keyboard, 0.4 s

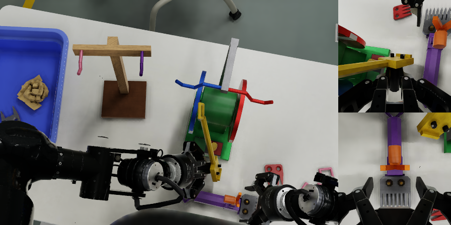R 187 988 135, -38 92 9, 24 0 97, 77. L 92 961 222, 58 78 24, 0 30 -95, 17. Camera 1034, 0 93 36, 100 0 0

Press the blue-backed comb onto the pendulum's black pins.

R> a4 f17 L> x17
